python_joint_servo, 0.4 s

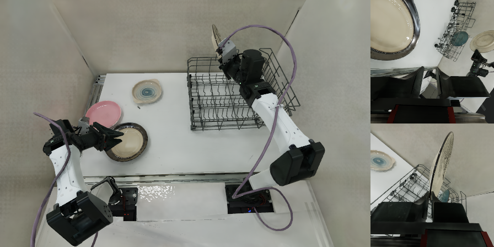R joints 14 86 84 -9 -6 -32, 471 -192 360, 92 33 -19, 38 -77 50, 5. L joints 32 56 46 -58 52 -30, 212 267 194, 61 -54 -58, 46 -35 82, 35. Camera -116 0 857, 51 -3 -86, -3 -100 1
right.servo_j([0.241, 1.507, 1.464, -0.154, -0.102, -0.564])
right.gripper.move(0.005)
left.servo_j([0.551, 0.981, 0.807, -1.004, 0.900, -0.522])
left.gripper.move(0.035)

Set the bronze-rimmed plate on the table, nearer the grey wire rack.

right.servo_j([0.046, 1.657, 1.637, -0.285, -0.353, -0.338])
right.gripper.move(0.000)
left.servo_j([0.919, 1.052, 0.601, -1.131, 0.928, -0.015])
